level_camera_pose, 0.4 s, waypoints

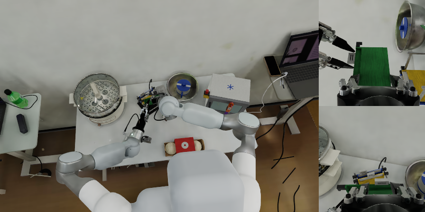R -43 1127 613, -22 75 63, 94 -1 34, 46. L -89 1188 591, 31 0 95, 0 100 -1, 68. Camera 1409, -2 90 43, 100 2 0
R489782403478575563594499534046 L478797398531500595500600499068

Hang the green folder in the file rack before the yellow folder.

R490781404479574563594498534000 L478797398531500595500600500027
